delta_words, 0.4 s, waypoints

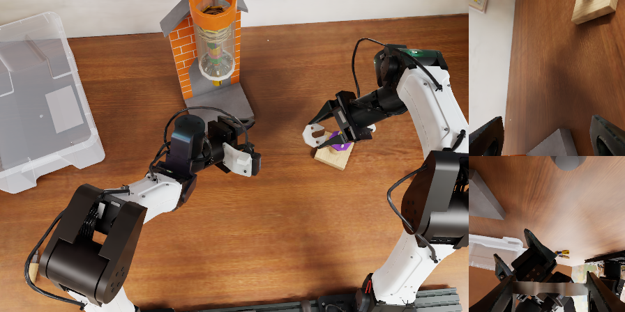R 178 733 339, -71 70 -10, 31 18 -93, 48. L 36 786 363, 76 37 53, 1 82 -58, 60. Camera 893, 0 93 37, 100 0 0

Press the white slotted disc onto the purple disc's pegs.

R right 20 down 15 away 13 tipnear 7 cw 10 tipright 2 close 11 L right 49 up 9 near 29 tipaway 10 cw 1 tipleft 8 open 1
